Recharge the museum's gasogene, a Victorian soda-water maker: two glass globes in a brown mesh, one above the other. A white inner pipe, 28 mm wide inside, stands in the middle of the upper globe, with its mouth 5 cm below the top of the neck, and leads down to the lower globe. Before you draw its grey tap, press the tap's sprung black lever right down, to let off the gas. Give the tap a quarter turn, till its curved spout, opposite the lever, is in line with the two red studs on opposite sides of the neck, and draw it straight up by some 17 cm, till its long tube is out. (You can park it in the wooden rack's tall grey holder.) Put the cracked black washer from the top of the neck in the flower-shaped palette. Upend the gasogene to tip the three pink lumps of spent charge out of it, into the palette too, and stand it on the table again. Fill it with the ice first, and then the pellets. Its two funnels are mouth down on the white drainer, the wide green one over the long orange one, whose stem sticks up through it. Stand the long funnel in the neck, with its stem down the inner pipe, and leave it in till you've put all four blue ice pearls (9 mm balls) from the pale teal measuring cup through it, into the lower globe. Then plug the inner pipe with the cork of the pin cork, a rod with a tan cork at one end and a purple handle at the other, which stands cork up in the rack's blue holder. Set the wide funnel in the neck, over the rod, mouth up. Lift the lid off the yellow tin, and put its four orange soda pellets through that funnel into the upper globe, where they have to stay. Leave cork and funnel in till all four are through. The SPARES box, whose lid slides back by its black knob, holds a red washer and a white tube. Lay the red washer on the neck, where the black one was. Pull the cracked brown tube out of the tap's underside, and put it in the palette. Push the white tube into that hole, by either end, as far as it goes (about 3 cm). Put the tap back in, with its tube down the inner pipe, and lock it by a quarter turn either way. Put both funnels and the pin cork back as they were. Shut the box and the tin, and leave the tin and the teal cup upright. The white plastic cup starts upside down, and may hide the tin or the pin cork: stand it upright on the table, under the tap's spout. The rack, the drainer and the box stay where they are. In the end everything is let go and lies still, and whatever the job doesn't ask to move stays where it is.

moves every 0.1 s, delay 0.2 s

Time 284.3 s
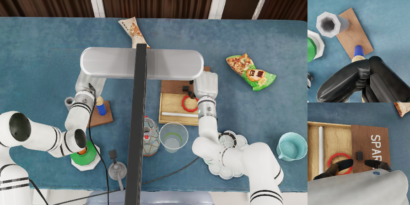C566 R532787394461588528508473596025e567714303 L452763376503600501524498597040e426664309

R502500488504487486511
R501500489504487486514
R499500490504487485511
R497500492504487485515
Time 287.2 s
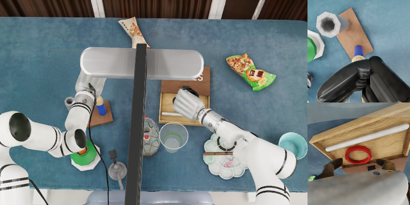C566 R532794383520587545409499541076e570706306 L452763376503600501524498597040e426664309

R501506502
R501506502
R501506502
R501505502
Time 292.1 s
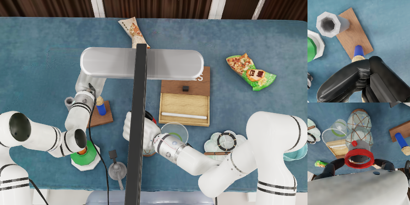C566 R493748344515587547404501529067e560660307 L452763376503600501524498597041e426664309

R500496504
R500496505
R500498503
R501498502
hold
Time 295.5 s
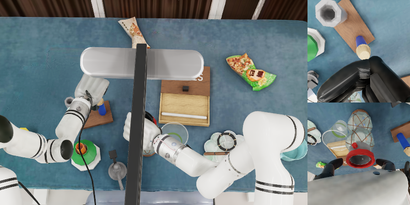C566 R493748343516587547405500531075e559662308 L456762370513599504538491592041e416666307

R511498518492513506500 L506501480503512495500
R516500525492516507496 L504506473503513494500
R516503523493515507500 L503507473503513495500
R520509522493515507489 L503511469502514496500
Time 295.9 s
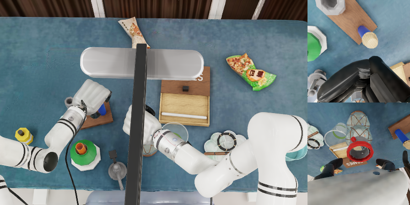C566 R494745346514591539409497542075e560658306 L459762363521598505551485585041e407669304

R522512522493515507490 L503512468502514497500
R524518520493515507487 L503513466501514497500
R523521517494515507492 L504513466501514497500
R516515512496510504500 L503509476501509499500
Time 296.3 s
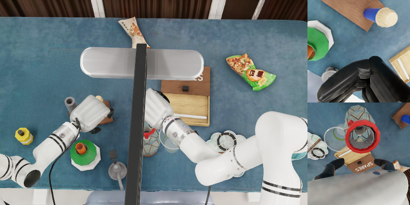C566 R503749355512596526421493561065e564661306 L460765351528596502565479573041e399675300

R515516511497509504492 L504508475500510499500
R517521513496511505491 L507508470500513498500
R518521511496510504500 L505510472500511499500
R516521511497510505492 L506508475499512499500
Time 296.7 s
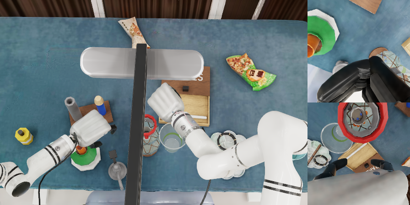C566 R510756360508598518433492574051e567667308 L462769339531595498576477561041e396679298

R517525512496512506492 L508508473498514500500
R515522510497510504500 L507507477499513501500
R514523510497511505492 L508508483497513500500
R515527511496513506492 L508511486496515500500
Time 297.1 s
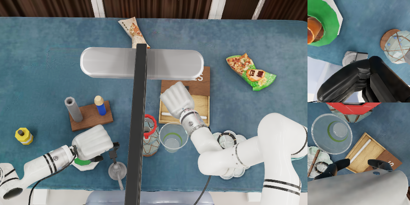C566 R518766365503599511446492584039e569676309 L464773328530595491586478547041e397681298

R514523508497510504500 L508510489498513501500
R510523507497511505494 L505505494500506501500
R510527509496513507494 L502501498
R509521506497510505500
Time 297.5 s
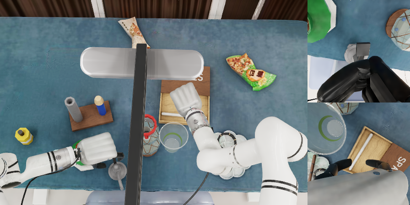C566 R523776369497600507461493592029e570684310 L466776323527595482592480533041e400683301

R506517504498509504500
R504517505498510505500
R506517505497510505500
R503510503498506503500
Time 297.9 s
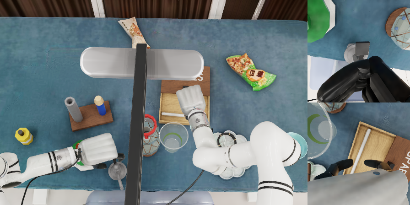C566 R526784371489599504476494597024e569692309 L466776323527595482593480532041e401683301

R501508502499506503500
R501509502499507504500
R502509501498508504500
R502507502499506503500
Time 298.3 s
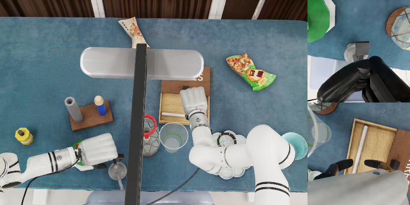C566 R527789373484599502487496599024e567697309 L466776323527595482593480532041e401683301

R501506502499505502500
R501506501498507503500
R500505501498510505500
R499505501498511506500
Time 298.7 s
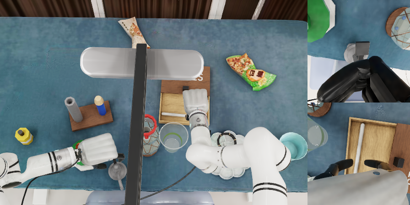C566 R528792373480598501496498600024e566700309 L466776323527595482593480532041e401683301

R500503501499507503500
hold
hold
hold
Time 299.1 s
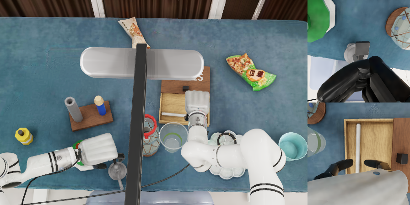C566 R528794373474597502508500600024e564702308 L466776323527595482593480532041e401683301

hold
R498505500 L502508499
R496510499500501500500 L504515498
R495511498500502501500 L505516497
R497507499 L503510498
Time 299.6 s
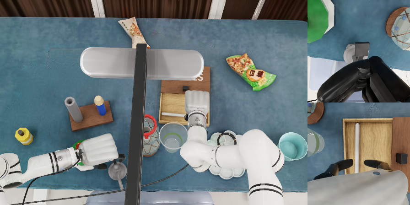C566 R528795374474597502509500600024e564703308 L467778323527595482593480532041e401685301

R499505500 L502509499
R500505501 L501509500
R499506500 L502508499
R499505499 L501507499
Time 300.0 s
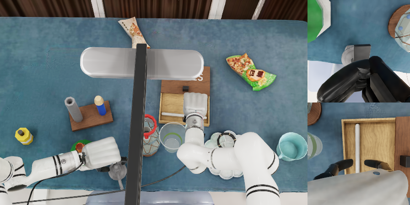C566 R527798373474596503510500599024e562706307 L468782322527595482593480532041e402689301

R499505499 L501507499
R499505500 L501507499
R500504499500500499487 L500504500
R500504498500499500487 L499502501
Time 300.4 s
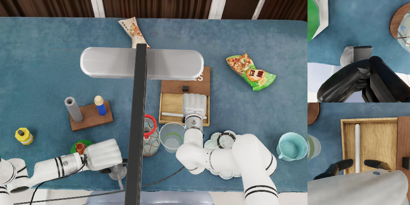C566 R526800373473596503510500599024e561708307 L469785321527595482593480532041e402692301

R500503498500499500487 L499501501500500500464
R501502499500500500494 L499501500500500500464
L499500500500500500486
L499500500500500500490
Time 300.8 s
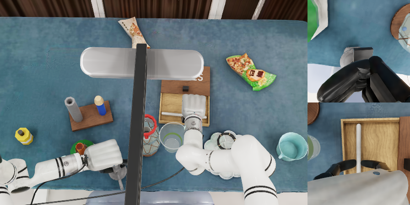C566 R526800373473596503510500600009e560709307 L469786321527595482593480532025e402692301

L499500500500500500490
L499500500500500500490
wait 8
R501489499 L500493500
R501476499 L500485500
R496459499499499505497 L501477503499498494490
R491450496496498510497 L500473506499497487490
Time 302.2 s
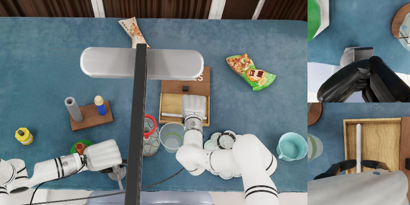C566 R526798372473596502510501600009e562706307 L469784321527595481593480532024e401692301

R486449493497499512497 L497468511500497483490
R481451489497499513497 L497466514499496482490
R478454485498498513497 L497463518500496482490
R479453486500499512497 L496461520500496481490
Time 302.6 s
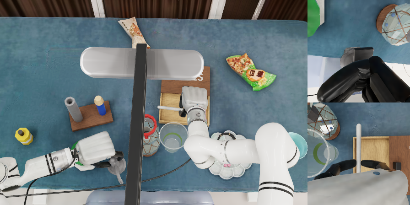C566 R521779370460592497507506600009e571692309 L468772324544587480586465537024e399691299

R478456483500499511497 L495459521500496481490
R477456482501498510497 L495458522499496481490
R476457478503498510497 L496458522499496481490
R476459475503498511497 L496458522500496482490
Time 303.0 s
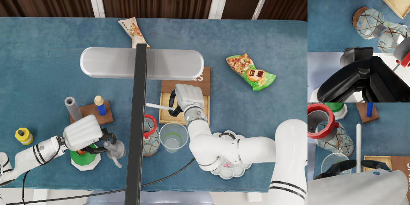C566 R511761363445583495503508600009e576683307 L466756333567572481571445543024e396695296

R474464476505497512497e498493500 L496459521500496482490
R472466479507498513497e494501502 L495460521500496481490
R483482487504498506497 L496466517499496483490
R494494496 L497472513499496486490
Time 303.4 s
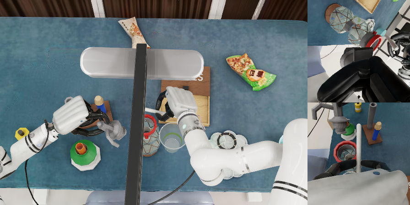C566 R500745353431573498500502600009e577679307 L464739342584551484552429548024e396698295

L498477511500497489490
L499486507500499493490
L500489505500499494490
L500488505500499493490
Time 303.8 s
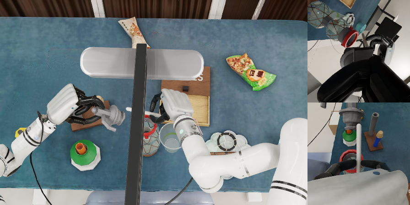C566 R497743351429570499499501600009e576680307 L463729347593536487537422551024e397701295

L499488505500499493490
L499491504500498495490
L500492503500499496490
L500493503499499496490
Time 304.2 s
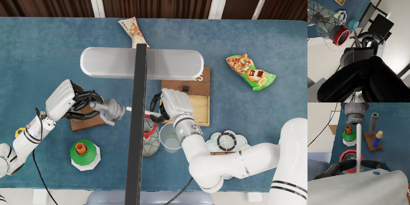C566 R497742351429571499499500600009e576679307 L462725349595528489530420552024e398703295

L500493503500499496490
L500493502500500496490
L500493503500500497490
L500495502
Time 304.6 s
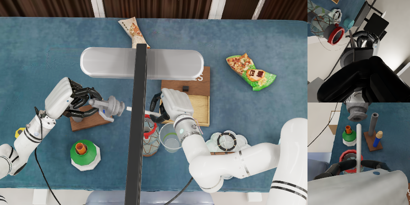C566 R497742351429571499499500600009e576679307 L462722350597523490525419553024e398703294

L501497501
L501498500
L501498500
hold
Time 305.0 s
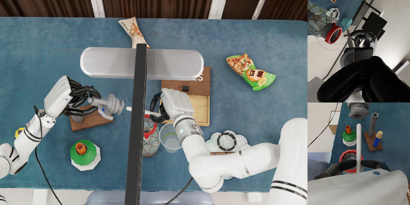C566 R497742351429571499499500600009e576679307 L462721351597522490524419553024e398703295

hold
R497500500501500502497
R495499499501499503497
R495501499500499503497
R495500499
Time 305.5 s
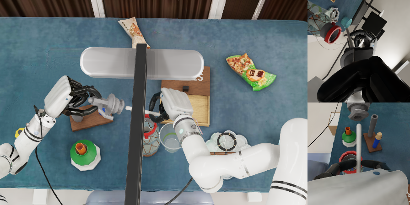C566 R496742351428569499498499600009e576680307 L462721351597522490524419553024e398703295

R494499499
R494498499
R495498499
R495498499
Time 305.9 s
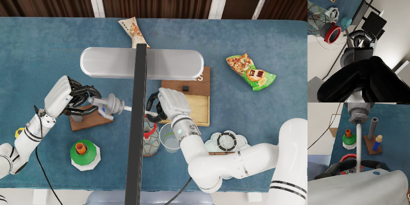C566 R494741351427568499498499600009e576681308 L462721351597521490524419553024e398703295

R495498499
R495498499
R495498500
R495498500
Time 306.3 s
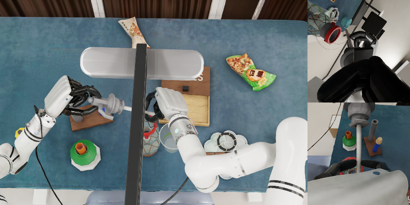C566 R492740351427568499498499600009e574680308 L462721351597521490524419553024e398703295

R495498499
R493497498
R492497498
R492497498 L501501499
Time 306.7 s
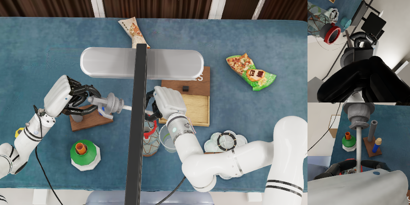C566 R491739351427568499498499600009e572679309 L461721351597521490523419553024e398703295

R495499499
R494498499
R493497499
R493497498
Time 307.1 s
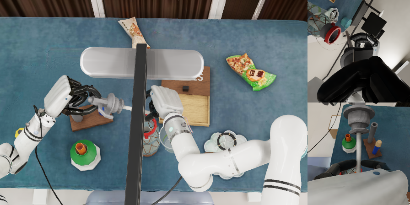C566 R489738351427568499498499600009e570679309 L462721351597522490524419553024e398703295

R494498499
R494498499
R494497499
R493497498
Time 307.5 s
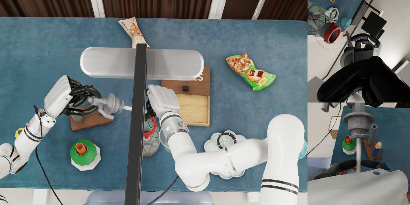C566 R487737351427568499498499600009e568678310 L462721351597521490523419553024e398703295

R491496498
R489495497 L501501499
R500500500500500500497 L502501498
R500500500 L502501498
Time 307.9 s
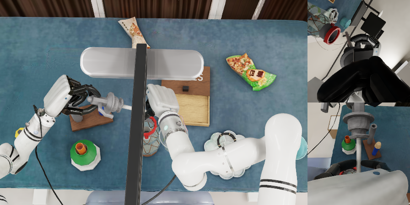C566 R486737352428569500499500600009e567678310 L461720352597521491523419553024e398703295

L502501498
L502501498
L502501498
R498499500500500500519 L502501498
